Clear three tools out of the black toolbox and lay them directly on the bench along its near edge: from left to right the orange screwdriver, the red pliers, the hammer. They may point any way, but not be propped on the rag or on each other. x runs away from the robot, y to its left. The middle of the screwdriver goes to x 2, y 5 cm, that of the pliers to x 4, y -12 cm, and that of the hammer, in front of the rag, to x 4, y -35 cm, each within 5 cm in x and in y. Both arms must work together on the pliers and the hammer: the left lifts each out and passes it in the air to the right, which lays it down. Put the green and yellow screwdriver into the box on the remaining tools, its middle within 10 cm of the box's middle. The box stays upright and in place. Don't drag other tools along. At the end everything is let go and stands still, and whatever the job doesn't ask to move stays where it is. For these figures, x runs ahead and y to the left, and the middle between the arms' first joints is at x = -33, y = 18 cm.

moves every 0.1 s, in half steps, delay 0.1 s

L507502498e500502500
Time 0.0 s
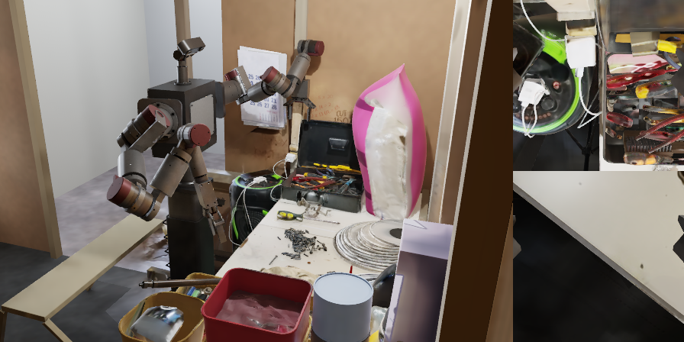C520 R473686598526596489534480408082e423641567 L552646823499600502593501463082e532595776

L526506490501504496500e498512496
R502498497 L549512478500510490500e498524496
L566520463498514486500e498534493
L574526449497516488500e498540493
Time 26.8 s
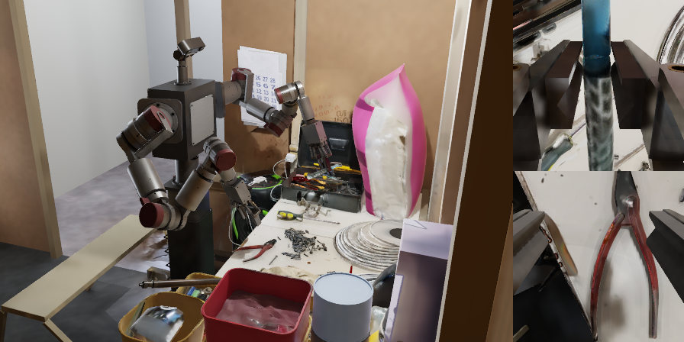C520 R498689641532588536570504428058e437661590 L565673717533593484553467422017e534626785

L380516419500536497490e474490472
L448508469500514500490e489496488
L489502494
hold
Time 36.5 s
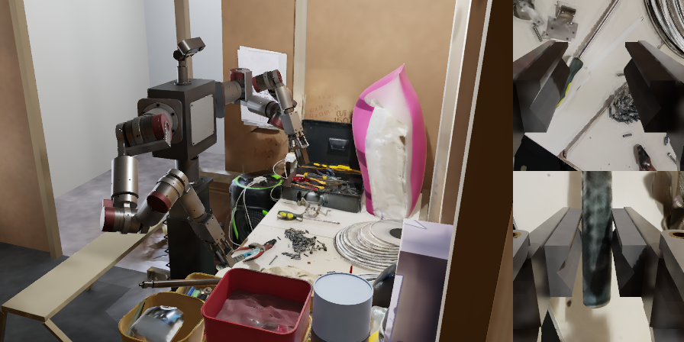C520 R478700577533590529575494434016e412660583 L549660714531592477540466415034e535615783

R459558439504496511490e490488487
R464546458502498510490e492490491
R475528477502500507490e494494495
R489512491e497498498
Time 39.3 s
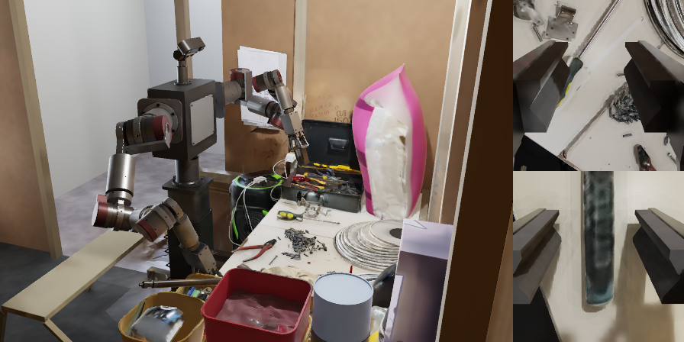C520 R472712567527591532577500436043e408657579 L549660714531592477540466415034e535615783

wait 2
R494476495
R490450490
R482422501500500500519
R473406514498500499519
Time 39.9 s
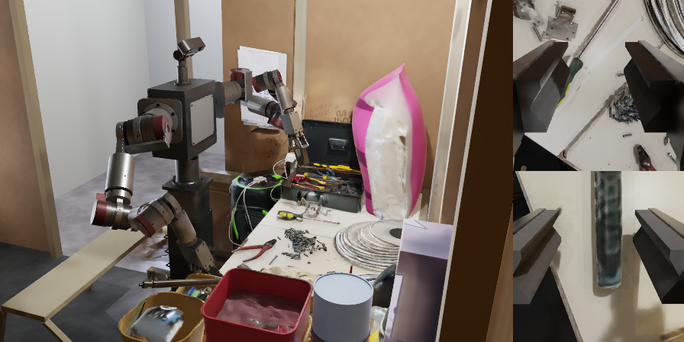C520 R468703567525591533576502436050e407654577 L549660714531592477540466415034e535615783

R470404522498498499532e477464471
R469408526500498500522e474458469
R477446512497498500513
R493484499
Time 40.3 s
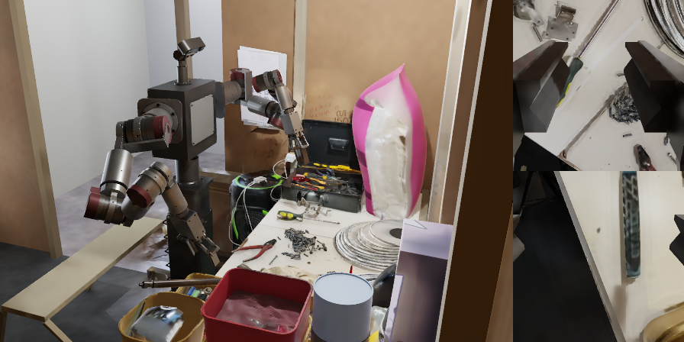C520 R464686571526591532577500436081e405649573 L549660714531592477540466415034e535615783

hold
hold
hold
L501496496500502497500e500498500
L503488487496508492500e503490502
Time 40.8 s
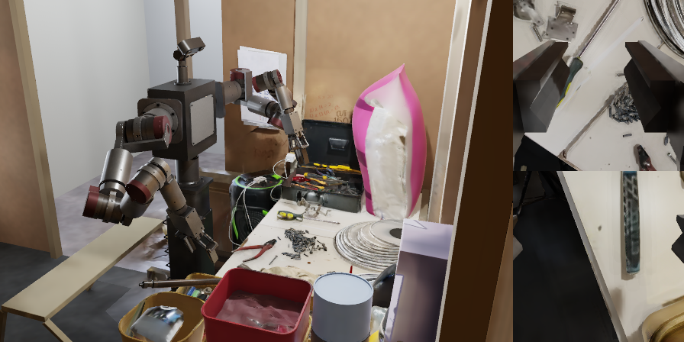C520 R463686571526591532577500436081e405648572 L549660714531592478540466415034e535614783

L506478474494514488500e508480506
L507468462492520481500e509468507
L505462453492526475500e511458509
L502462450494530472500e513450513
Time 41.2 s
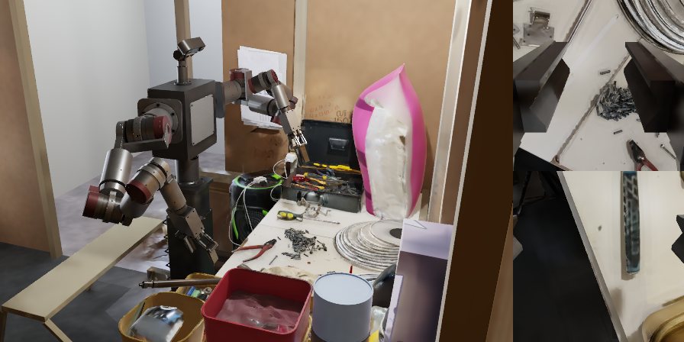C520 R463686571526591532577500436081e405648572 L549655706538587468522458412034e537609785

L500468452497534469500e512444514
L497480456501538470500e512440520
L494496469505540471500e512436523
L494514482510540472500e512432527
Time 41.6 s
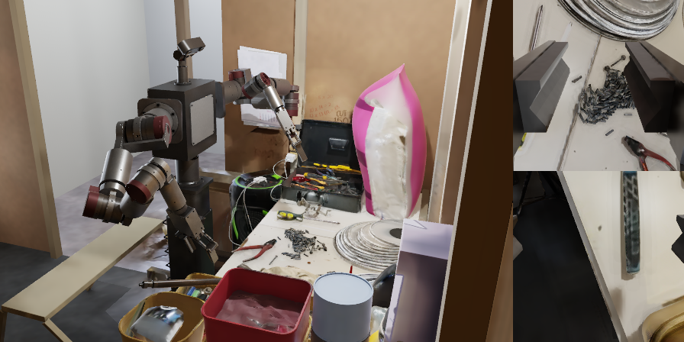C520 R463686571526591532577500436081e405648572 L547652697545577456483459411034e539596789

L499536502516538477500e507432529
L507554523522536482500e505432532
L515568545523530488500e504436534
L522580566525524494500e501438537
